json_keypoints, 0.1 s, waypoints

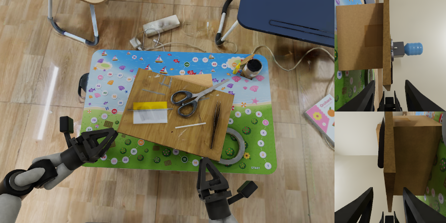R 445 -163 100, 96 28 4, 3 3 -100, 38. L 510 87 111, 59 -81 2, -5 -1 100, 38. Base. Camera 379 -68 732, 31 1 -95, 4 -100 0
{"right": {"points": [329.7, -197.3, 95.1, 443.7, -164.3, 128.9, 445.7, -162.4, 71.3]}, "left": {"points": [439.3, 184.2, 109.2, 508.8, 87.0, 140.2, 511.8, 87.9, 82.6]}, "base": [0.0, 0.0, 0.000]}

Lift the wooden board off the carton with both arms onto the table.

{"right": {"points": [337.8, -193.0, 93.0, 452.0, -159.1, 124.0, 453.3, -157.6, 69.4]}, "left": {"points": [445.1, 177.9, 109.6, 514.3, 79.9, 137.0, 516.7, 81.6, 82.5]}, "base": [-0.2, 0.0, -0.001]}
